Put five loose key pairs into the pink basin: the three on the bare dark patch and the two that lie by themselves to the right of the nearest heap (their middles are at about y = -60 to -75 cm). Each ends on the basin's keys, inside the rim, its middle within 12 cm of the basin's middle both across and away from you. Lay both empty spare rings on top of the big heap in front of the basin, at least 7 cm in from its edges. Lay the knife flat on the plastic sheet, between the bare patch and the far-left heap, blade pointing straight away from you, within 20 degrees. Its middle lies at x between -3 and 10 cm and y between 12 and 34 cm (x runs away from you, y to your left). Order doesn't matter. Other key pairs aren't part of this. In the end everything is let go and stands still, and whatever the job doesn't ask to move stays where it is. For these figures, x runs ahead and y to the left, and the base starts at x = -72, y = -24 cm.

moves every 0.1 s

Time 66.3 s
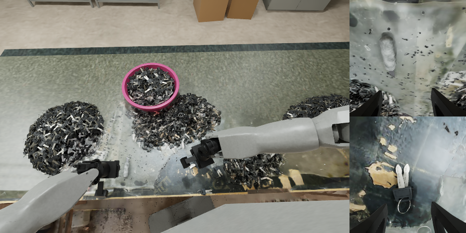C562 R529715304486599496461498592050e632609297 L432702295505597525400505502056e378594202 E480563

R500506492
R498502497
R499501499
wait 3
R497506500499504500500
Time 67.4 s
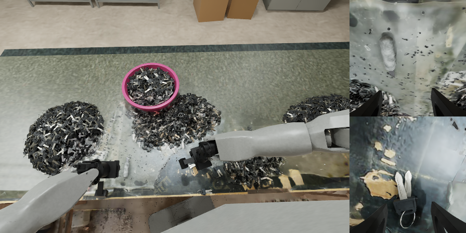C562 R529722303487599495467500594050e629613295 L432702295505597525400505502056e378594202 E480563

R500513498
R499508498500500500462
R499504498500500500462
R499502498500500500475
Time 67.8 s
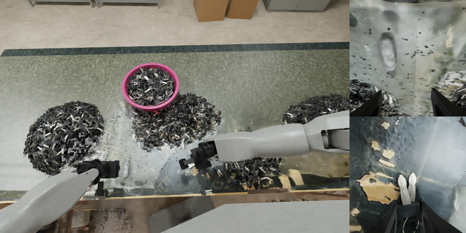C562 R529724303487599495467500594028e628614294 L432702295505597525400505502056e378594202 E480563

R499502498500500501485
R499501498500500501485
R500502498499500500485
R500486500499500501490
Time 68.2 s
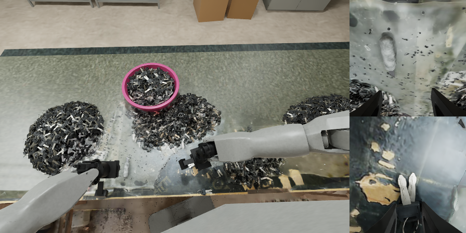C562 R529724302487599495466500594028e629614294 L432702295505597525400505502056e378594202 E480563

R498471502500500503490
R494462507501501507490
R495462520502502510490
R495465523503501512490
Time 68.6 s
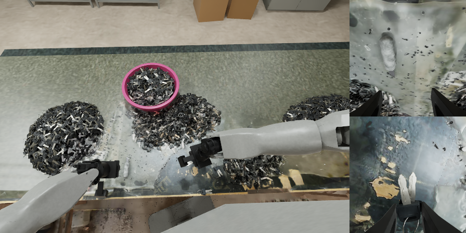C562 R525710304476597495467496594028e634609294 L432702295505597525400505502056e378594202 E480563

R495466519502501512490
R498479510501501507490
R501493505
R502500501
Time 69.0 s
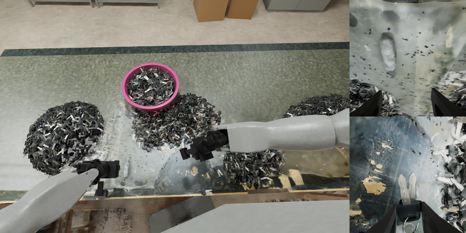C562 R524702309467594497468491594028e639605294 L432702295505597525400505502056e378594202 E480563

hold
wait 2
R492498513501505501490
R483496525501511503490
R477495532501513504490
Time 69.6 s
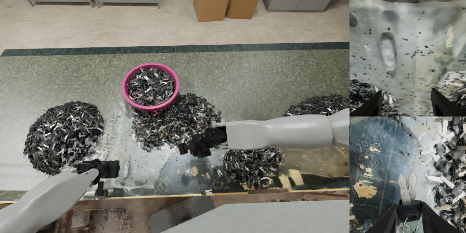C562 R521701315465594501478490597028e637607294 L432702295505597525400505502056e378594202 E480563

R475495529500512504490
R476496527500513503490
R477496526500513503490
R476496526500512504490
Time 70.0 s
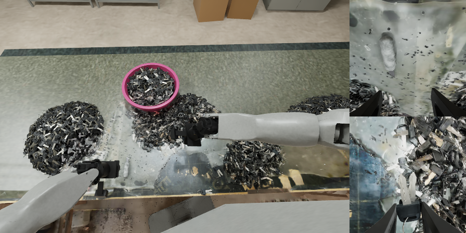C562 R512699327462592509496489599028e631612294 L432702295505597525400505502056e378594202 E480563

R476496527500512504490
R477496528500513504490
R477496527499513504490
R476496526499512503490
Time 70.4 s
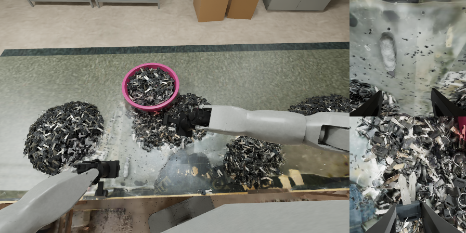C562 R505696338459590516513489599028e625617293 L432702295505597525400505502056e378594202 E480563

R476497526499512503490
R474495526499512504490e474512505
R475495527498512504490e473510506
R477495528498511503490
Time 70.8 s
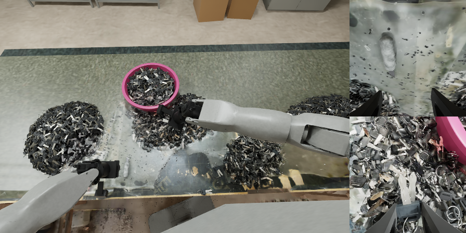C562 R496695350459589521532492594028e614623294 L432702295505597525400505502056e378594202 E480563

R475491533500513503490
R473492531499512503490
R472495526498511503490e466508508
R473497526498512502490e466504510
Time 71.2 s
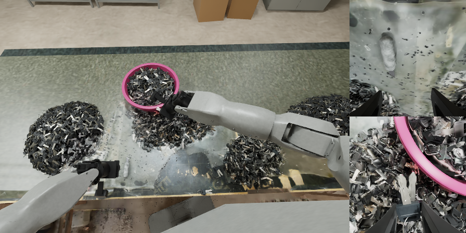C562 R487693362460588527549495587028e602627295 L432702295505597525400505502056e378594202 E480563

R474495531499512501490
R474492534499511501490
R472493532499511502490
R472496529499511501490
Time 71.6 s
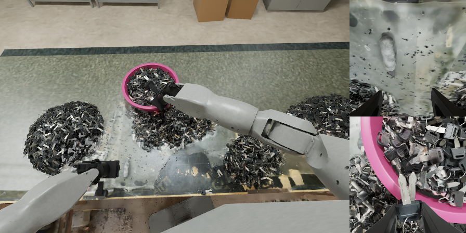C562 R479691376465588533563496578028e588628298 L432702295505597525400505502056e378594202 E480563

R473499527498511501490e460495513
R472498527498511501490e460490517
R473493534500511501490
R474491538501512501490
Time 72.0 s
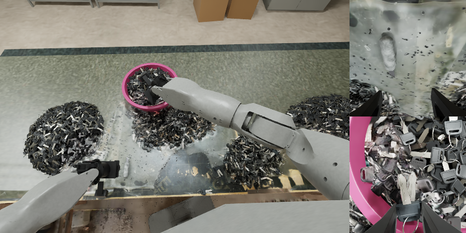C562 R472692387471589536574497567028e573626303 L432702295505597525400505502056e378594202 E480563

R471494532499511502490
R470498528499510502490e452483512
R472498527500510501490e454480513
R482494521501506500490
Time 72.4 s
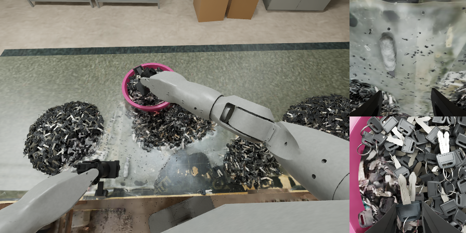C562 R463692398475589539583498556028e556621306 L432702295505597525400505502056e378594202 E480563

R485497517501504501490
R486504514
R493511515499503500490
R493506511
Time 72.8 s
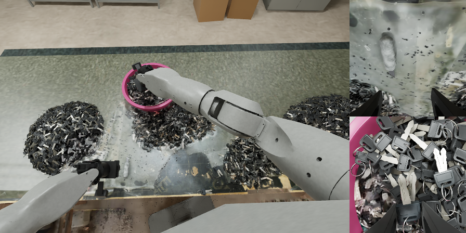C562 R461695404476589540586500552028e547616308 L432702295505597525400505502056e378594202 E480563

R489503507
R489502506
R492503505
R495504505
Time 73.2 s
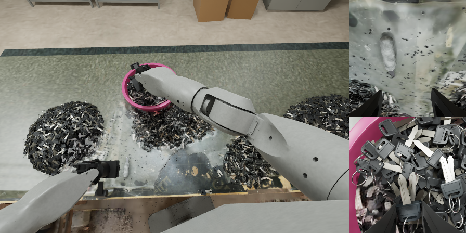C562 R458697406476589539586500552028e540613309 L432702295505597525400505502056e378594202 E480563

R496504506
R495504505
R493501505
R494499502501500500515
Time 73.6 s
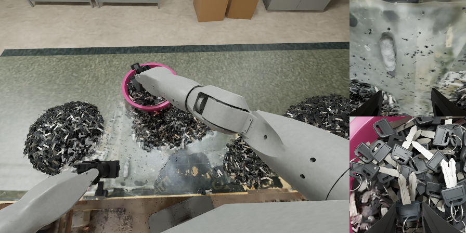C562 R457699407476589540586500552028e535610309 L432702295505597525400505502056e378594202 E480563

R496498501501500500515
R498499501501500500513
hold
hold
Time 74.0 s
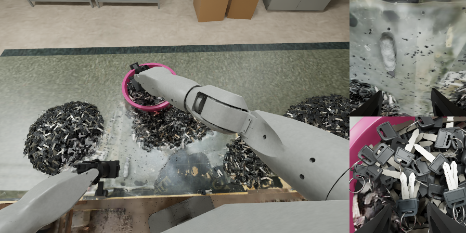C562 R456698407476588540586500552041e536610308 L432702295505597525400505502056e378594202 E480563

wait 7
R504482494
R508464487
R513468475499497502510e565532499
R531486470500495501510e571533495
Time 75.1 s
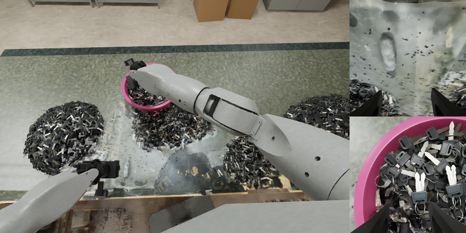C562 R453686402473587541584500554047e547615308 L432702295505597525400505502056e378594202 E480563

R538502464499494500506e570531492
R538511461499493500500e566525491
R533513463499493500500
R527509467499493501500
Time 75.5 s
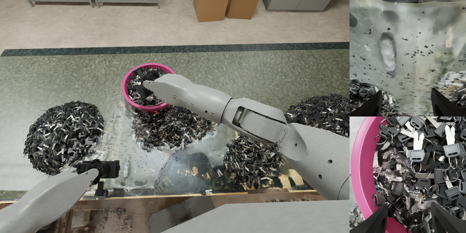C562 R466689388469587538579501561050e569624305 L432702295505597525400505502056e378594202 E480563

R524507469500493502500
R524507467500492502500e548502498
R524508467500492501500e547497501
R529508471500493501500
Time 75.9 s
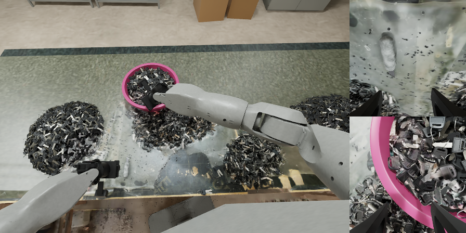C562 R471690374463586534571503570050e585625303 L432702295505597525400505502056e378594202 E480563

R528505474501494501500
R526506470501493501500
R523508466500493500500e538493498
R524509465499493500500e536491500
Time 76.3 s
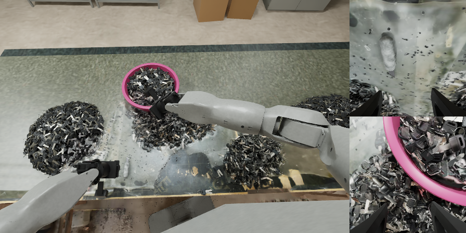C562 R479692361458585531564503577050e599624301 L432702295505597525400505502056e378594202 E480563

R525507469499493499500
R525502475500494499500
R524503472500493499500
R523506467499492499500
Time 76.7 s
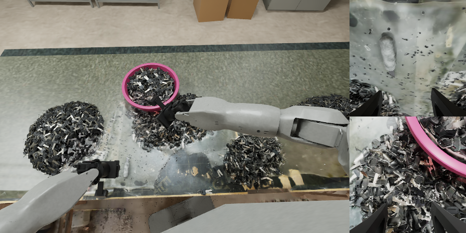C562 R487692351456585528556503582050e610620300 L432702295505597525400505502056e378594202 E480563

R526511464499493498500e529488498
R526509467499493498500e528487499
R525505470499493498500
R522500475500494499500
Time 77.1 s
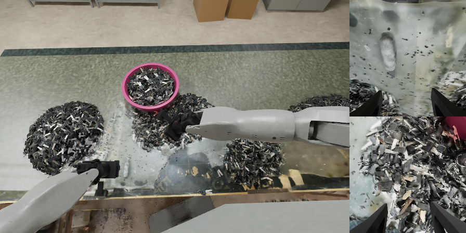C562 R494696337455587522548503587050e619617299 L432702295505597525400505502056e378594202 E480563

R523503470500493498500
R524507465498492498500
R525509463498493497500
R525507468499494496500
